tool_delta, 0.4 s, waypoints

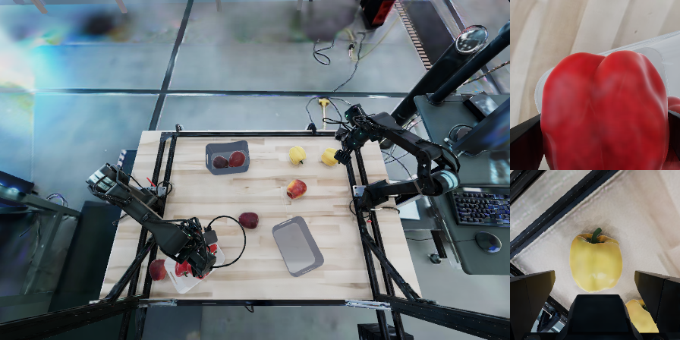R 379 822 465, -12 99 10, -60 1 -80, 80. L -197 831 73, 9 99 4, 36 0 -93, 76. Camera 932, -1 91 42, 100 1 0

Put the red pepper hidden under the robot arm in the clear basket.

R499501500500500500501 L500500500500500500464
